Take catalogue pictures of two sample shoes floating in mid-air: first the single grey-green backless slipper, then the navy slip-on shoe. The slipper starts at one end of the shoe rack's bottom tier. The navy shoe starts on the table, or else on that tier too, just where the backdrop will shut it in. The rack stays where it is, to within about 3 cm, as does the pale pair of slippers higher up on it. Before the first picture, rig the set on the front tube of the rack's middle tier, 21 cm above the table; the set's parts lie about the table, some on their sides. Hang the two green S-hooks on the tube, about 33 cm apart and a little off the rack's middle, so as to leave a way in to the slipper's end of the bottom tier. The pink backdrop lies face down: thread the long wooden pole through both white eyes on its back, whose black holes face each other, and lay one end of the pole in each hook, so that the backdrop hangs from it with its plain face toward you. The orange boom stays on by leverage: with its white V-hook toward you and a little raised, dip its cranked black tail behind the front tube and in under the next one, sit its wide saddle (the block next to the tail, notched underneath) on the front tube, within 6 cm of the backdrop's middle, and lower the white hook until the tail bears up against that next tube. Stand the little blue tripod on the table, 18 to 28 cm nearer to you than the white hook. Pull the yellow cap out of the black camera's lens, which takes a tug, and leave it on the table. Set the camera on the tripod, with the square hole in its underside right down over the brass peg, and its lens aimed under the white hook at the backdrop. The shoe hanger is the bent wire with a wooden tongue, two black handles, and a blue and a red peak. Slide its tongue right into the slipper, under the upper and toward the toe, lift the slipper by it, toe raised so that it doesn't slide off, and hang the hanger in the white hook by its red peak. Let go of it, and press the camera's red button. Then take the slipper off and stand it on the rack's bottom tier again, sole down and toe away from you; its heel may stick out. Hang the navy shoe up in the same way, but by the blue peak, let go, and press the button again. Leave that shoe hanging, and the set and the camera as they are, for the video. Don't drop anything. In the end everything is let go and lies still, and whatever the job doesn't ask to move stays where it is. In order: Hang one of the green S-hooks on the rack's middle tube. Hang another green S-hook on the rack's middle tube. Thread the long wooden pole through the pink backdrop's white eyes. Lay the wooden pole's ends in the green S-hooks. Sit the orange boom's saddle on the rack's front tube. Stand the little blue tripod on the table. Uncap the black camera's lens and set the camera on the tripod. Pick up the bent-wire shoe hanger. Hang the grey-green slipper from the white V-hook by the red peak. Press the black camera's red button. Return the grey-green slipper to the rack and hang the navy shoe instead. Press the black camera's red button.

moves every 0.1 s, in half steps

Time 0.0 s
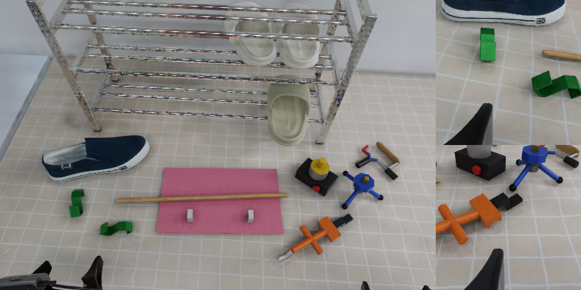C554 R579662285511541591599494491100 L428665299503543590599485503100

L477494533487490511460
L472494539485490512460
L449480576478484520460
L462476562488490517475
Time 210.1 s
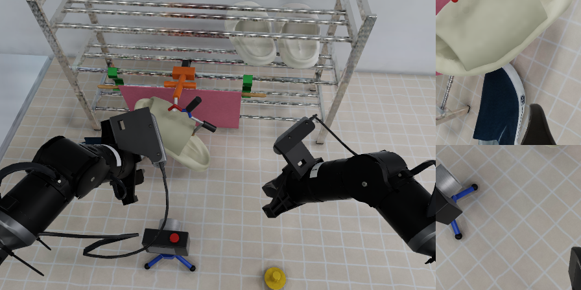C554 R518638321456584532570510571000 L459634337514582556532550419040

R358556468493486475500 L486452445491456414500
R356552469494486477500 L493444448495458414500
R358552466493486475500 L499436452501462415500
R362554464491486475500 L501430456506464417500
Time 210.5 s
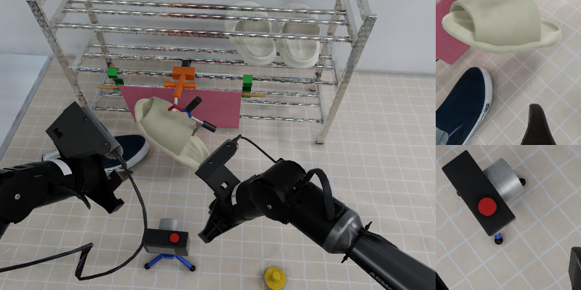C554 R494647313465591523563505577000 L456623328535570562568527431040

R384548470494488479500 L504432465507470427500
R401542476494490481500 L505436471507474435500
R432528485497494486500 L504454481505480451500
R455518495499496490500 L503470488504486465500
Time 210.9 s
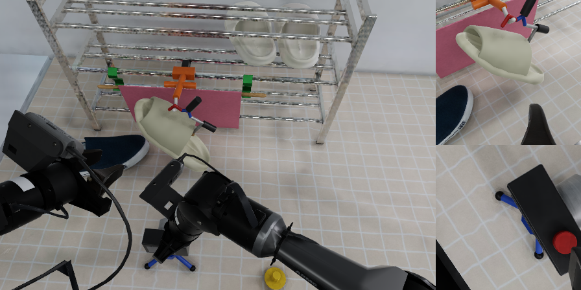C554 R478654307473595516557503582000 L456612323546553571582507443040

R478510504 L504486496502492478500
R489504509 L502498502499496488500
R495502511 L502504504497498492500
R497502512 L502506504497498494500
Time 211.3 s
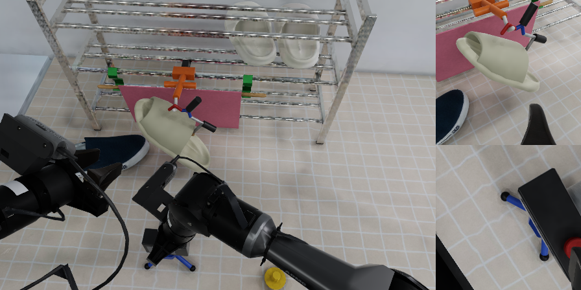C554 R476654307474596515556502583000 L456610322547550573583503444040

R497502512 L504506504497498494500
R497502512 L502506504497498494500
R497500510 L502504504
R497500506
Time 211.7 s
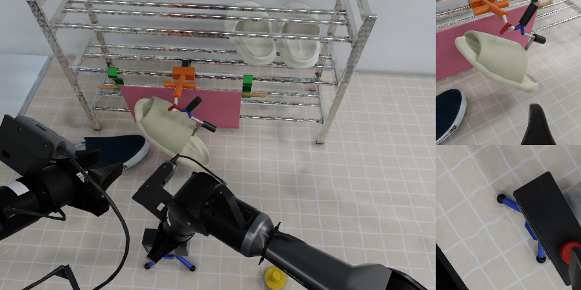C554 R476655308475596516557501582000 L456611322547550573583501445040

R498500504
hold
hold
hold
R498506500
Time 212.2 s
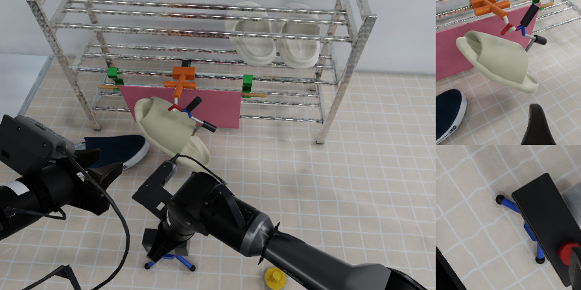C554 R476655308475595516557501582000 L456611323547550573584501445040

R500512500
R500516498
R502520498
R502520498
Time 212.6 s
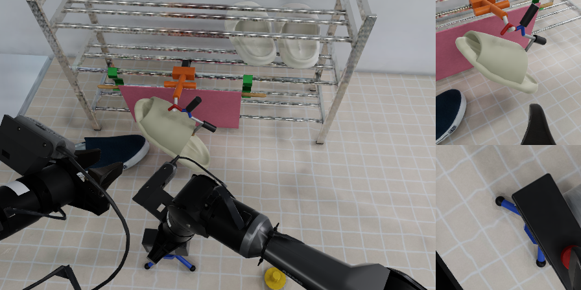C554 R476657308475595517557501582000 L456611322547550573584501445040

R502516500
R502516498
R502518498
R504520498
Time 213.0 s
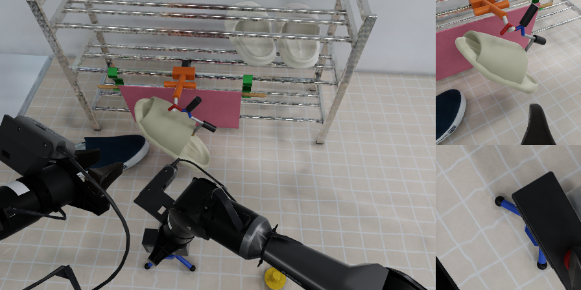C554 R476659308475595517557501582000 L456611322547550573584501445040

R504520498
R504520498
R506520497
R508522495
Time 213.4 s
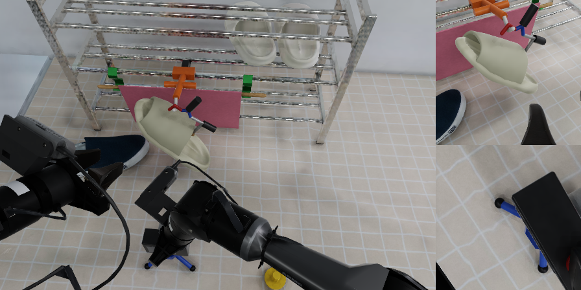C554 R476660308473595518557501582000 L456611322547550573584501445040

R508526495
R507526493
R507526493
R507526493495500494500
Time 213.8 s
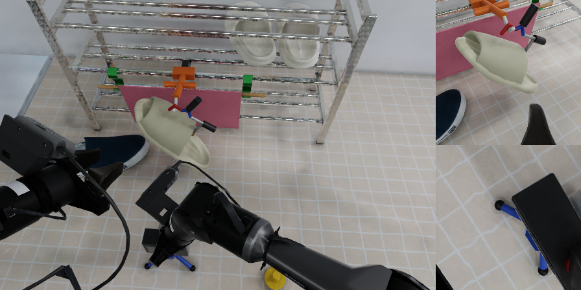C554 R476660308472594518557501582000 L456611322547550573584501445040

R510526495495500494500
R509526493495500494500
R507524493497500494500
R507524493495500494500
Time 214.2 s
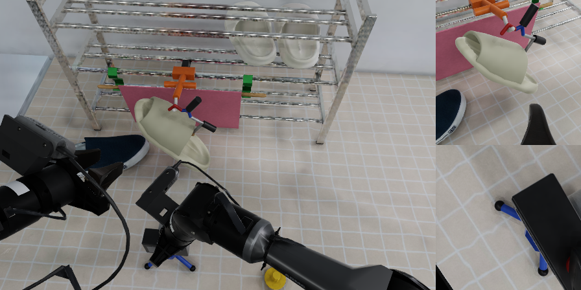C554 R476660308472594519557501582000 L456611322547550573584501445040

R509524493495500494500
R508510495495500494536
R508498495495500494536
R514478501501496492526
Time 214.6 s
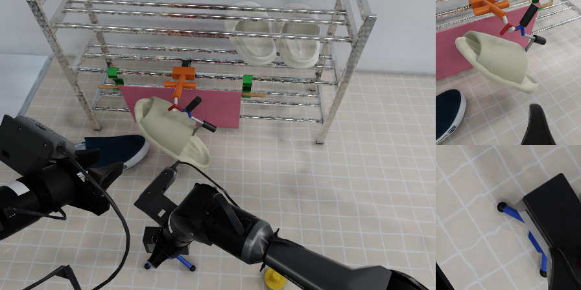C554 R475660308472594519557501582030 L456611322547550573584501445040

R521456506507490491507
R536432518523476486500
R545410530537464484500
R560382540552452481500
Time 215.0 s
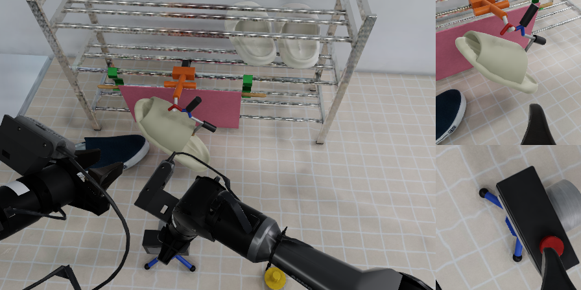C554 R480652311477594526544486589036 L456611322547550573584501445040

R571368545562446476500
R579366548565444469500
R586370551567446463500
R579390560566450455500
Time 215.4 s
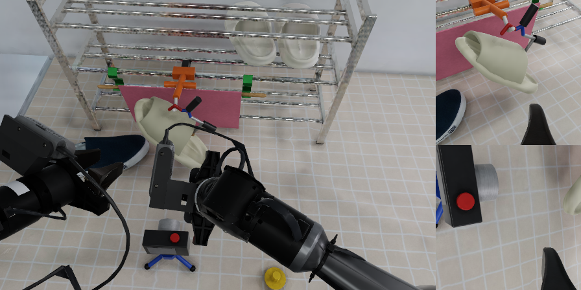C554 R489634318478585548514455588036 L456611322547550573584501445040

R569406569567454451500
R547428582565456447500
R528440592565456447500
R504458600563454443500
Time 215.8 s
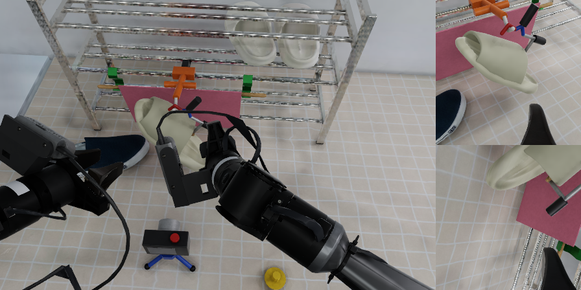C554 R497621332484567573471426561036 L456611322547550573584501445040

R489476604560454440500
R476494597554454438500
R469502590550456439500
R471504571543462447500
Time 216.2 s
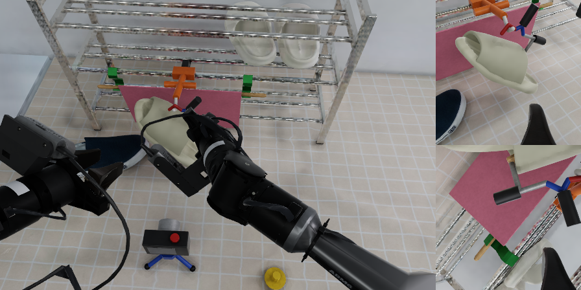C554 R494621347482551584438428531036 L456611322547550573584501445040

R475502555536468456500
R484498538525476467500
R489496527518484476500
R496494517511492487500
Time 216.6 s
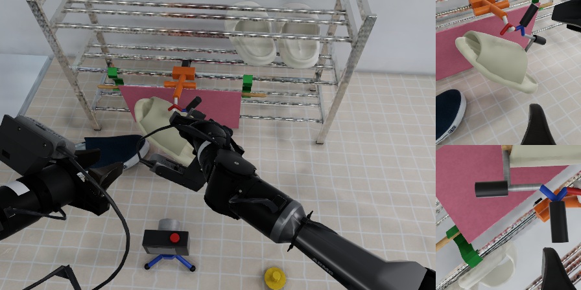C554 R490623354478542588420441508036 L456611322547550573584501445040

R501490510508496495500
R503486506
R504486504
R506488503
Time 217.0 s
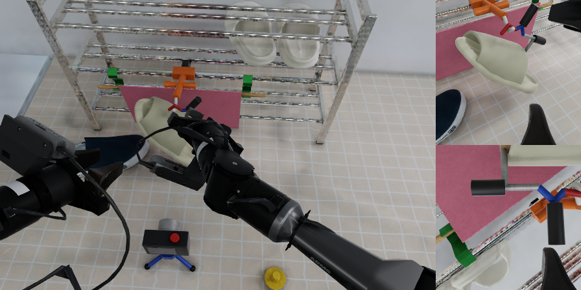C554 R489623355477541588418442506036 L456611322547550573584501445040

R506490503
R506490501
R504492500
R502492500
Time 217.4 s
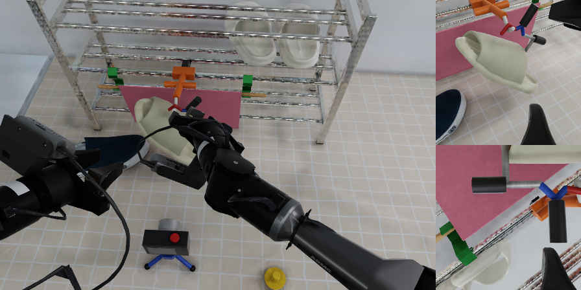C554 R490623355478541589418442506036 L456611322547550573584501445040

R502494500
R502494498
R502496498
hold
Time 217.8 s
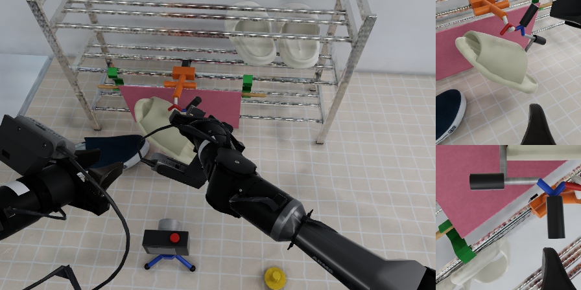C554 R490622355477540589419442506036 L456611322547550573584501445040

hold
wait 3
R495502511498502500500
R494506519
R490512537494504501500
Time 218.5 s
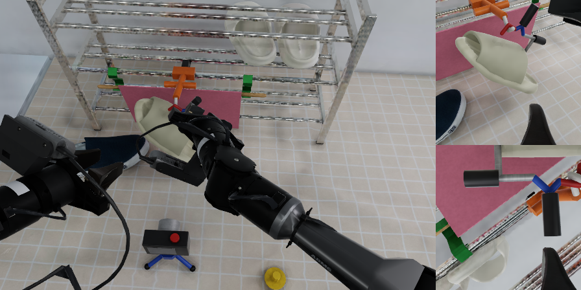C554 R489621356477539589419441505036 L456611322547550573584501445040

R487524550490506499500
R490526541490506499500
R494528537492506497500
R495526533494506499500
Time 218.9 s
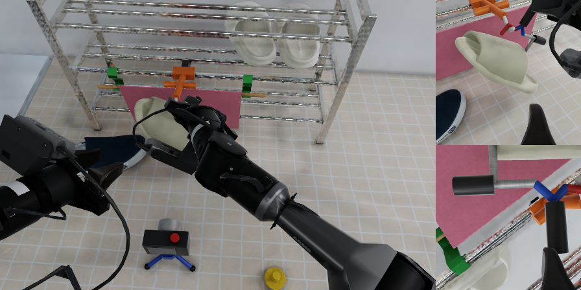C554 R487623363479542588420441508036 L456611322547550573584501445040

R497522528494504499500
R498524524494504499500
R498522520496502498500
R498520520
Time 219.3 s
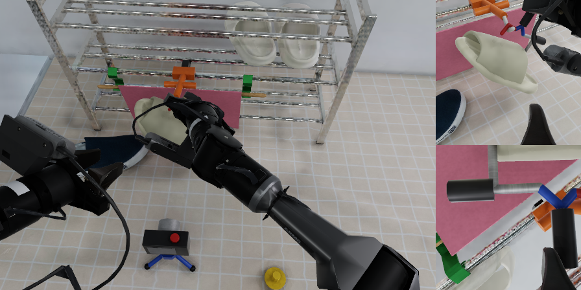C554 R487625367480542588420441510036 L456611322547550573584501445040

R498520518
R496518519
R494516517
R493516515
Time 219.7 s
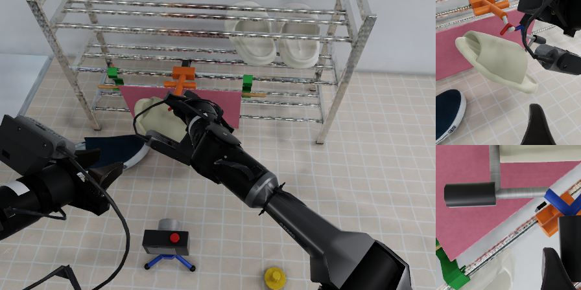C554 R486627370480543588419442510036 L456611322547550573584501445040

R497514510
R499512506
R498510504
R498510504
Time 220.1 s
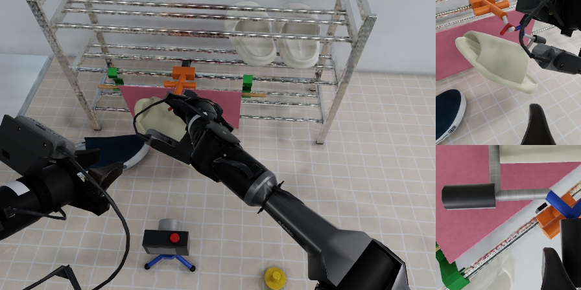C554 R486627370480543588419442510036 L456611322547550573584501445040

R498510502
R498510502
R500510502
R500506502
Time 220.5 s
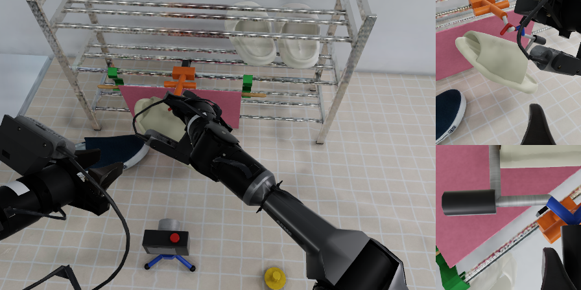C554 R485628371480543588419442510036 L456611322547550573584501445040

R502504502
hold
hold
R502500500500500500464
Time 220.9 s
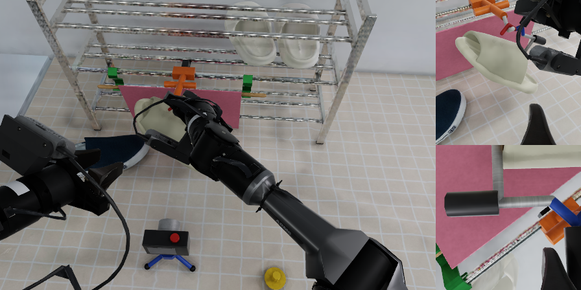C554 R486629371480544588419442511029 L456611322547550573584501445040

R500500500500500500464
R500500500500500500479
R496498498500500500486
R496498498500500500487
